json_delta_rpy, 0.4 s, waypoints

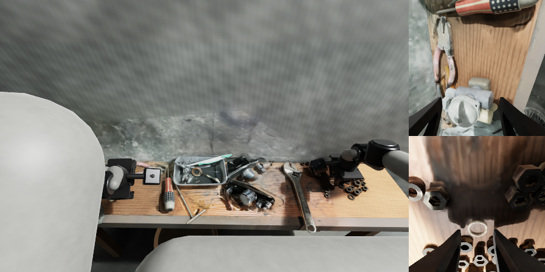R 472 -416 23, -1 -5 -100, 100 -2 -1, 33. L 390 290 141, 42 1 -91, -91 -3 -42, 59. Base. Camera 64 60 671, 70 1 -71, 0 -100 -1

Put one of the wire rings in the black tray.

{"right": {"position": {"x": -0.4, "y": -2.0, "z": -8.8}, "rotation": {"roll": -0.1, "pitch": 0.0, "yaw": -0.1}, "grip": 0.38}, "left": {"rotation": {"roll": 0.0, "pitch": -0.1, "yaw": -0.1}, "grip": 0.67}}
